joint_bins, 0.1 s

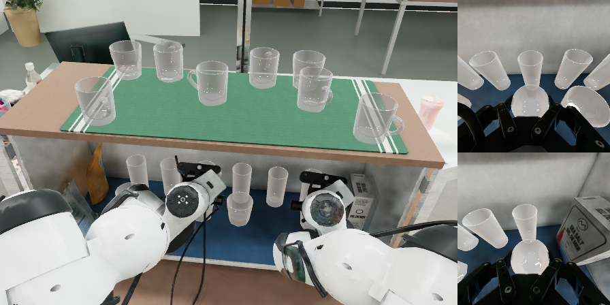R joints -91 -56 128 -121 51 181 19, 614 -227 100, 71 -12 -69, -16 -99 1, 79. L joints 94 -58 -132 -110 -25 183 -36, 633 112 100, 72 -4 -69, -5 -100 0, 80. Camera -177 1 903, 79 3 -61, 6 -100 2

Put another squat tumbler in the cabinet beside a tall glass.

128 128 128 128 128 128 128 112 128 128 128 128 128 128 128 117
